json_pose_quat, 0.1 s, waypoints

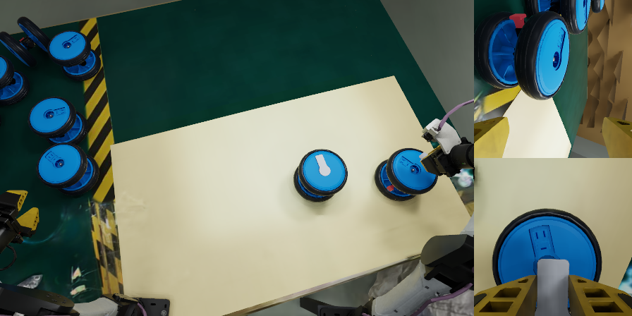R 423 -472 192, 30 20 -93, 64 -77 4, 22. L 254 574 175, 89 -16 -43, 43 -6 90, 68. Camera 109 26 956, 35 2 -93, 5 -100 0
{"right": {"position": [0.423, -0.472, 0.192], "rotation": [0.041, -0.923, -0.340, -0.177], "gripper": 0.022}, "left": {"position": [0.254, 0.574, 0.175], "rotation": [0.411, 0.642, 0.550, 0.339], "gripper": 0.068}}

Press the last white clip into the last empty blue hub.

{"right": {"position": [0.424, -0.473, 0.164], "rotation": [0.065, -0.927, -0.336, -0.154], "gripper": 0.017}, "left": {"position": [0.254, 0.573, 0.174], "rotation": [0.414, 0.640, 0.551, 0.340], "gripper": 0.069}}
